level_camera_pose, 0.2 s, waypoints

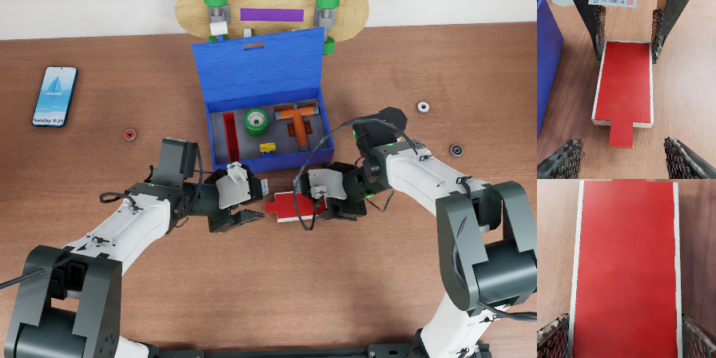R 92 862 288, -59 81 -4, -11 -3 99, 57. L -34 805 269, 80 59 14, 16 1 -99, 51. Camera 891, -1 93 37, 100 1 0
R523716322441581496489497599057 L491701317580559514516501401051

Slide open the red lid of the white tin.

R524719320443582493488500599016 L492705316581558511514499401051
